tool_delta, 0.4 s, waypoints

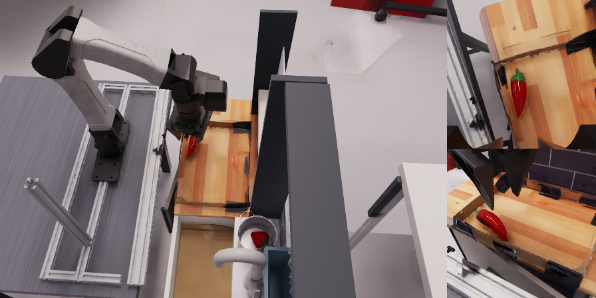R -89 838 545, 4 97 24, 95 4 -32, 46. Camera 934, 0 85 53, 100 -1 0

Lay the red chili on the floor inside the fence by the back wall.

R509496503500496489499
